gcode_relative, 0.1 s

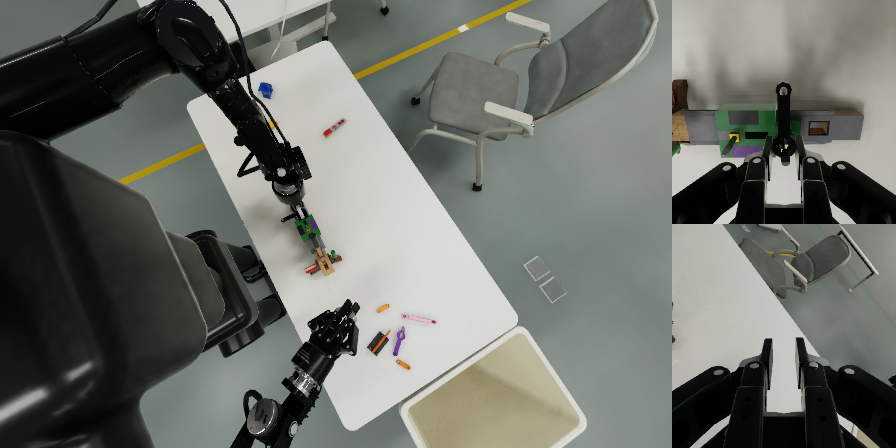R 291 -194 217, 86 40 -31, 50 -57 65, 21. L 284 103 92, -3 -15 -99, 1 99 -15, 24. Camera 280 -142 846, 11 21 -97, 89 -46 0

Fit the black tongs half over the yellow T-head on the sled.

T1 G91 G1 X0.0 Y0.0 Z0.0 A0.0 B0.0 C0.0 S20.7
T2 G91 G1 X0.0 Y0.0 Z-1.4 A0.0 B0.0 C0.0 S11.3
